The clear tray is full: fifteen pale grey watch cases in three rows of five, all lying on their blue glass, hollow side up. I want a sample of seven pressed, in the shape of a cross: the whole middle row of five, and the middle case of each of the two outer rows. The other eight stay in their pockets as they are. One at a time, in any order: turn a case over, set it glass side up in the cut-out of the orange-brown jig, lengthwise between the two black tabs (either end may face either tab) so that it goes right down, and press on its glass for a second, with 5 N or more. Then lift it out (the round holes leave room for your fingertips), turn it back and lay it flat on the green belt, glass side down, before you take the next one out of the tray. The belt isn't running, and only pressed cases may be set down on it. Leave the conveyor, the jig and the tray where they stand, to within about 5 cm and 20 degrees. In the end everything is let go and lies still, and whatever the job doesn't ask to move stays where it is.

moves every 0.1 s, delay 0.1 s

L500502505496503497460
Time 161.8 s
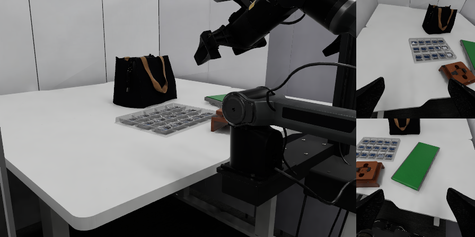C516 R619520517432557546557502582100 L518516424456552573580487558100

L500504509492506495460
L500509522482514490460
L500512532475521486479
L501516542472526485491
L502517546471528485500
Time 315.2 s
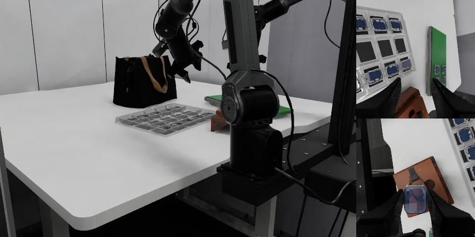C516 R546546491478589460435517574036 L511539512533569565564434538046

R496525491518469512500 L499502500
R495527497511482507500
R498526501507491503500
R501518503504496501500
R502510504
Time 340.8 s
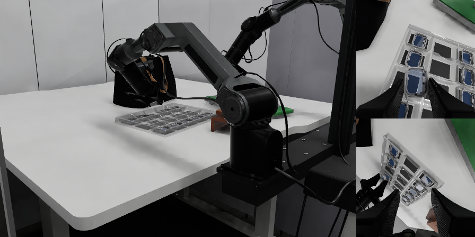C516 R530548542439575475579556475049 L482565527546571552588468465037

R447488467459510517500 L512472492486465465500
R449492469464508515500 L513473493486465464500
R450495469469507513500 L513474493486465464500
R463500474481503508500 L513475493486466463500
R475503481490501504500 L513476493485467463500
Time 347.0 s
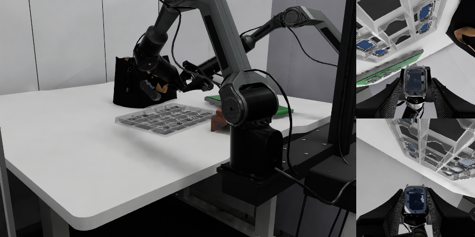C516 R500550525421539453561550439036 L501546523543544579439450562046

R534485505513490504500 L491491476500502503500
R541483497525480508500 L496492471501508517500
R543484487534472511500 L504494471503515530500
R541488478539466512500 L512498476504521540500
R538492473540464513500 L516502481505523543500
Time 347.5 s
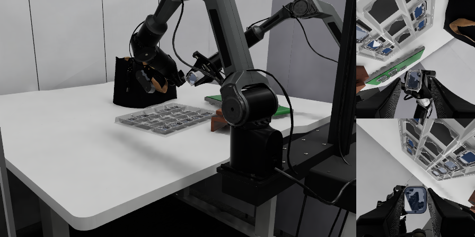C516 R513543526428548450565571474036 L501541514542550576460435565046

R535495470539462513500 L519505485505525543500
R533497468538461513500 L519506486505526543500
R531498468537460513500 L518505486505526543500
R531499468536459513500 L516504486506527543500
R530500469535458513500 L511504487505523536500
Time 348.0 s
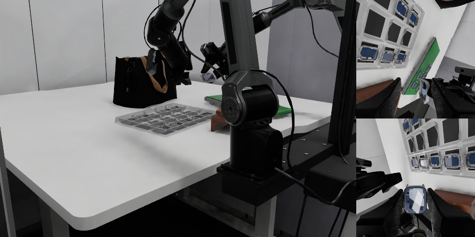C516 R524540515445564447546577544036 L509540508536564568525424559046

R529502469535457513500 L507503488504519529500
R528503470534456513500 L502504492502511518500
R528504471533455512500 L499505495500505510500
R527505472531455512500 L498505498500502506500
R527507473530454512500 L497505499499501504500
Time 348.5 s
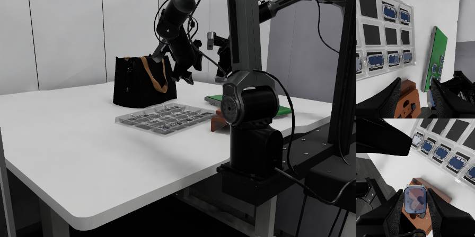C516 R532540503462579453494549587036 L512539505533569565550429550046

R526509473529454511500 L497505499499500504500
R525511474529453511500 L498504499499500503500
R523515475528453511500 L498503499
R522519476527452511500 L499502499
R516527482521462509500
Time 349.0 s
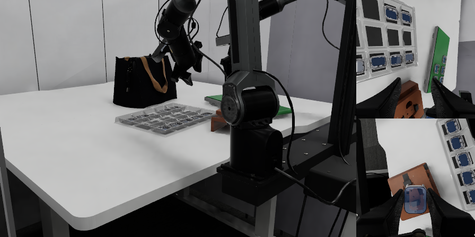C516 R542546490478591466430510571036 L511540505531570564553431550046

R511533488515471507500
R506530495509484505500
R503527499505492502500
R502517500503496501500
R503510500
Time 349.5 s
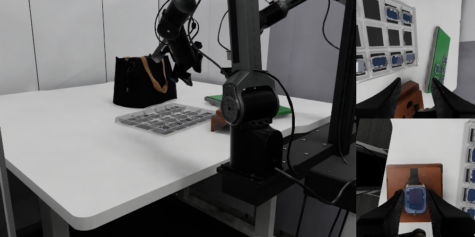C516 R544554489479593470418500557036 L511540505531570564553431550046

R503506500
R503505499
R503504499
R503504499
R503504500
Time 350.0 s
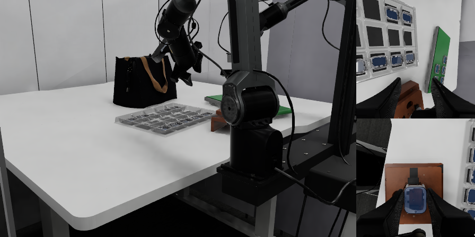C516 R544555488479593471417499556036 L511540505531570564553431550046

R502503500
hold
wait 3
R500504500501500499500
R501509499502500498500
R500512499
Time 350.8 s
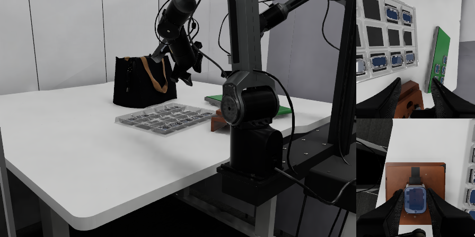C516 R545557488480594472416499555036 L511540505531570564553431550046

R500513499
R500510500
R500507500
R499504499
R499501499
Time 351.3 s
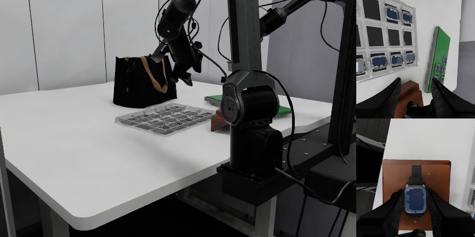C516 R545561488481595473416499555036 L511540505531570564553431550046

hold
hold
R500500499499501500514
R499500499499502500510
R500493500499502500505
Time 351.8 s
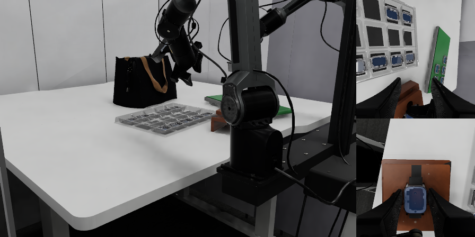C516 R545561488481595474416499555047 L511540505531570564553431550046

R500486501
R501484502498501500500
R500482502
R500486502
R499489502
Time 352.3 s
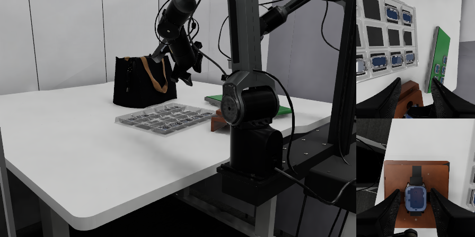C516 R545558488481594473416499555046 L511540505531570564553431550046

R499496502499501501462
R499501502499502501462
R499507502499502501476
R499513502499501500495
R499514502
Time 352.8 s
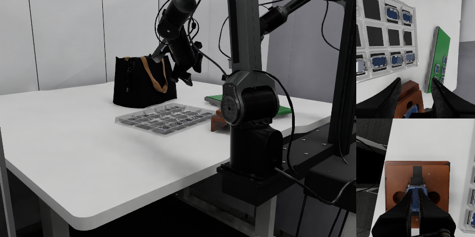C516 R546559488481594472417499555006 L511540505531570564553431550046

R499515502
R499514502
R499513503
R499513504
R499513504
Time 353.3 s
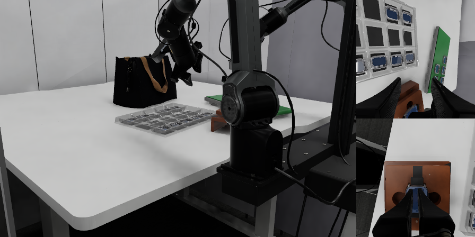C516 R546559488480594471417500555006 L511540505531570564553431550046

R499513504
R499513504
R499513504
R499513503
R499513503
R499513504
R499513504
R499513504
R499513504
R499513504
R499513504
R499513504
R499513504
R499513504
R499513504
R499513504
R499509503
R499504503
R499494503
R499484504
R498474512498509498500
R497465519495517497500
R496467529488530494540
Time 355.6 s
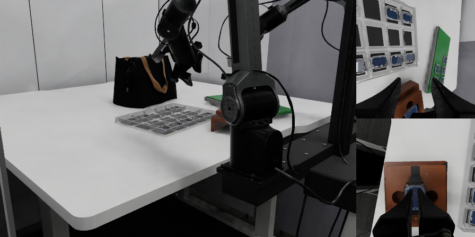C516 R545555490480593471421502561006 L511540505531570564553431550046

R495474536484540492540
R494482536479546491531 L504502499501504504500
R494485533477548490511 L508504497501508508500
R493487527475547490500 L513506492501518518500
R493489524473546489500 L516507488501526527500
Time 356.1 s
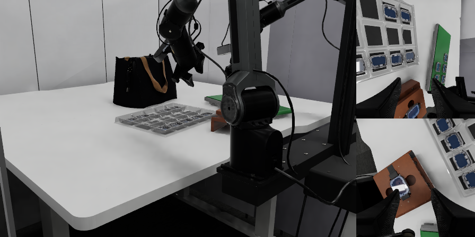C516 R542549504470588464471528592049 L514541504531572562561435545046

R493492519472545488500 L519506486502532533500
R494495516470545487500 L521505485502535534500
R495497511469543486500 L527504486503538533500
R495498509468542485500 L533503486503539531500
R494497506467541485500 L542505488504540529500
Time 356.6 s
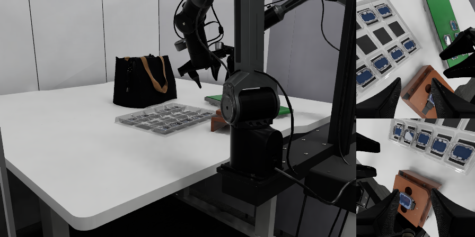C516 R539548511457578455533560573049 L525543497526582551595468503046

R494497505466541484500 L547507489505541527500
R493496503464540484500 L551512492506539523500
R493495503464539484500 L553516494506537519500
R492493504463537484500 L539522497505527513500
R492491505462536483500 L526527499503518508500
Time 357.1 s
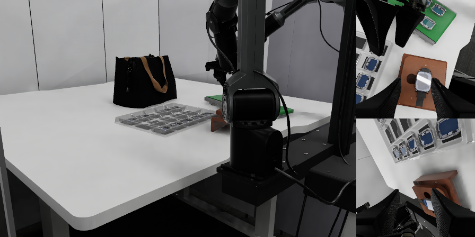C516 R535547513444565448574567503049 L546548493528586543586498448046

R493491506467530486500 L510528501501508504500
R496490505472524489500 L504524502500503502500
R499492502482513494500 L501515502
R500494500490506497500 L500509502
R501496498495501499500 L500505501
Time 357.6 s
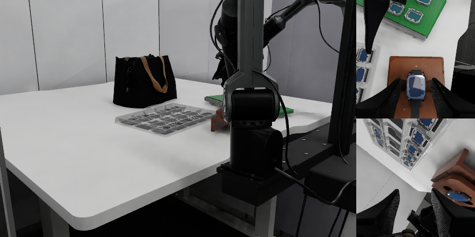C516 R533545515437558448577555467049 L548554493527586542583501444046

R502497498497500500500 L500504501
R502496498497499500500 L500504501
R502496498 L500504501
R502497499 L500504501
R501498500 L500502501
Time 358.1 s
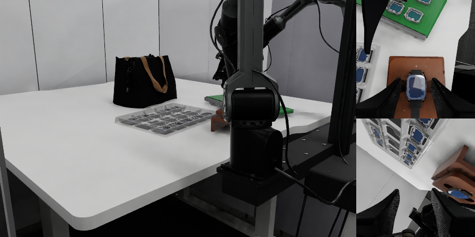C516 R534545515437557446577553466049 L548555493528587542583501444046

hold
hold
hold
L499505500
L499511501
L499514501
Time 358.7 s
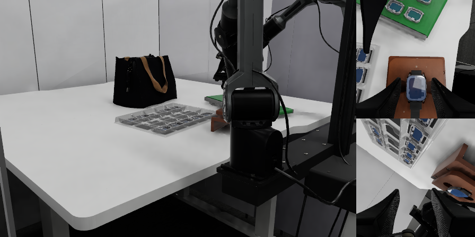C516 R534545515437556446577553466049 L548556493528586542583501444046

L499515500
L498512500
L498509500
L498505500
L498502499
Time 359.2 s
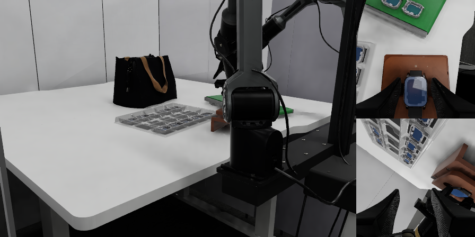C516 R534545515437556446577553466049 L548561493528586542583501444046

L498501499
L498501499
L498500499
L498500499
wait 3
R500498501497504499500 L499499500501499500484
R500496502493507497500 L500499500501500500485
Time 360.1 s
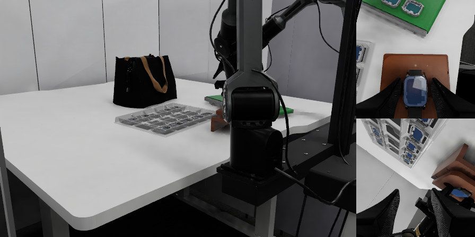C516 R534544515437556446577553465049 L548561493528587542583501444039

R503491505485514494500 L500495501501500500492
R507487507478519491500 L500490501500500500495
R506485506474522490500 L499479501499497497495
R503485504473522490500 L498469502498494496495
R498492498481515493500 L493468504494482487505
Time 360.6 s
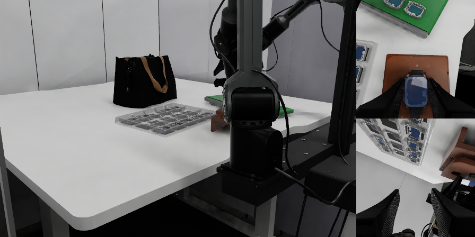C516 R534540518429549449569532435049 L548557493528586542584499447036

R496499494489508496500 L487472506490470479500
R497501494496502499500 L484479507486462472500
R500503495 L484482508485459469500
R501505496 L486485509485459467500
R501505496 L487488509485460467500
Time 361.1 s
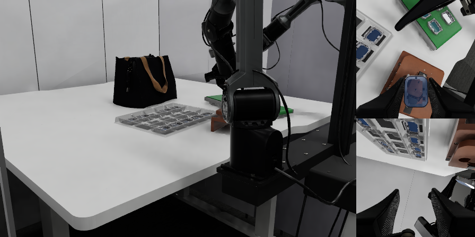C516 R533539518426545450564525427049 L541549496535583543593464495036

R501505496 L487491510484461466500
R502504496 L487492510484462465500
R502504497 L487493510483463463500
R501503498 L487493511483463463500
L487494511483464462500
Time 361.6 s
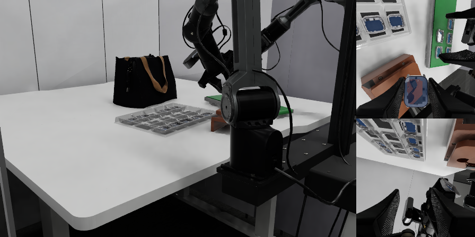C516 R533540517427545449565523428049 L535547500546575547555434551036

L488494512484465462500
L488494513484466460500
L488494514484467460500
L489494515484468458500
L489495516484469458500
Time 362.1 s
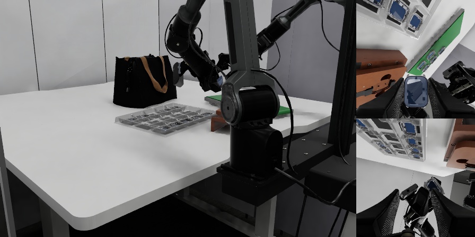C516 R533540517427546449565524428049 L529546505555562556487440579036

L492497519485471457500
L494499522485472456500
L500501521490481468500
L505501519495489480500
L506499512499496491500
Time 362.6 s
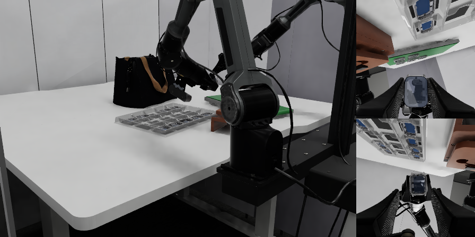C516 R533540517427546450565524428049 L526548512558547566437474573036

L506497507500499496500
L506497504
L505497503
L504497503
L503497503
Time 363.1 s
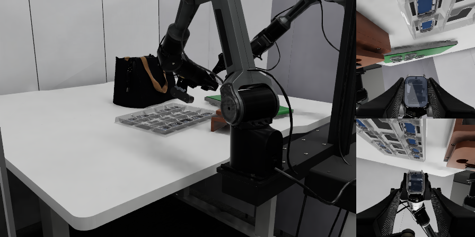C516 R533540517427546450565524428049 L526548513559546567435476573036

L503497502
L503499501
L502499500
hold
hold
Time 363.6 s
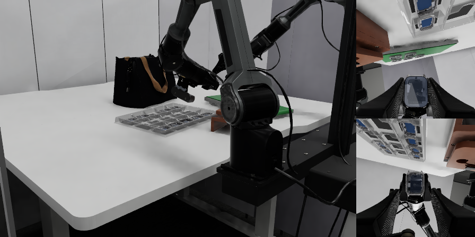C516 R533540517427546450565524428049 L527547514559545567435476573036

hold
R495500496499500500500
R489501492497500501500
R485504490
R483505491
R487503494
R490502497
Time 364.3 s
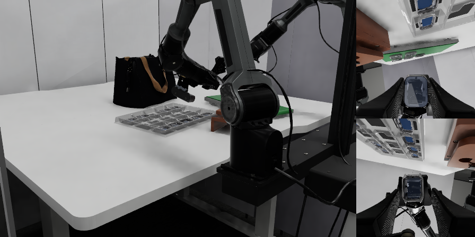C516 R529542513427544448565521427049 L527547514559545567436476573036

R493500499
R495499501
R496498502
R497497502
R497497502
R497497502
R497498502501500501481
